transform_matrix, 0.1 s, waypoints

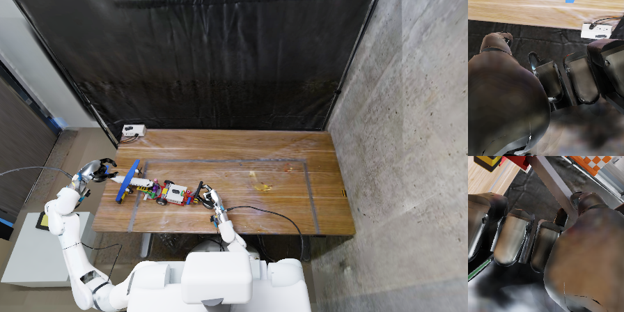R 472 141 152, 31 95 5, -95 31 5, 11, tips -24 -151 235, -24 -171 237, -7 -144 142, 13 -146 138, 32 -150 128. L 500 507 343, 34 -59 -73, 89 45 5, 29, tips -33 150 231, -34 188 233, -12 152 144, 5 158 133, 24 162 123. Camera -106 -29 1373, 55 -2 -83, -2 -100 2
right matrix: -0.035 -0.950 0.309 0.472 0.061 0.307 0.950 0.141 -0.998 0.052 0.047 0.152; gripper: 0.011; thumb: -0.024 -0.151 0.235; index: -0.024 -0.171 0.237; middle: -0.007 -0.144 0.142; ring: 0.013 -0.146 0.138; little: 0.032 -0.150 0.128
left matrix: -0.299 0.893 0.335 0.500 0.668 0.447 -0.595 0.507 -0.681 0.046 -0.731 0.343; gripper: 0.029; thumb: -0.033 0.150 0.231; index: -0.034 0.188 0.233; middle: -0.012 0.152 0.144; ring: 0.005 0.158 0.133; little: 0.024 0.162 0.123

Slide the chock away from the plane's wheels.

right matrix: -0.037 -0.949 0.312 0.473 0.056 0.310 0.949 0.139 -0.998 0.053 0.041 0.152; gripper: 0.000; thumb: -0.024 -0.150 0.235; index: -0.024 -0.170 0.236
left matrix: -0.316 0.871 0.376 0.494 0.634 0.489 -0.600 0.522 -0.706 0.048 -0.707 0.339; gripper: 0.028
